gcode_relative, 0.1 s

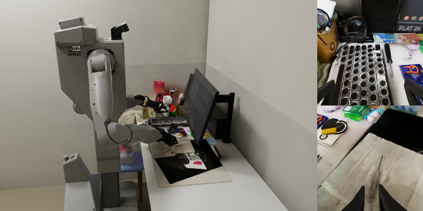R 444 -143 43, 69 45 -56, 51 -86 -6, 18. L 440 235 131, 92 -3 -38, -2 -100 2, 89. Camera 113 -1745 893, 13 93 -34, 99 -14 0

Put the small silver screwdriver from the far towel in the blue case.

T1 G91 G1 X-0.2 Y0.0 Z0.6 A0.0 B0.0 C0.0 S18.1
T2 G91 G1 X0.0 Y0.0 Z0.0 A0.0 B0.0 C0.0 S89.8
